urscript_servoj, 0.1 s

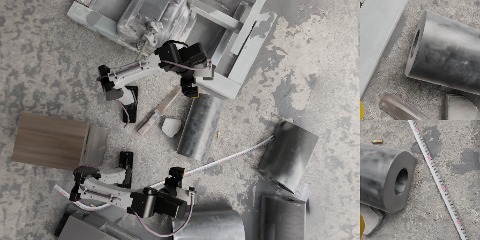R joints -10 73 81 -70 -15 -2, 292 -181 269, 48 19 -85, -1 -97 -23, 94. L joints 22 88 95 -75 22 14, 333 242 271, 45 -21 -87, 1 -97 24, 94. Camera 276 -10 1188, -1 10 -100, 100 5 0
servoj([-0.1735, 1.2789, 1.4069, -1.2218, -0.2692, -0.0367]) # right
rq_move(0) # right
servoj([0.3788, 1.5446, 1.6547, -1.3079, 0.3772, 0.2447]) # left
rq_move(0) # left

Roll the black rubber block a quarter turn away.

servoj([-0.1718, 1.2401, 1.2659, -1.1053, -0.4364, 0.0263]) # right
servoj([0.4392, 1.6382, 1.6313, -1.2520, 0.5476, 0.2893]) # left
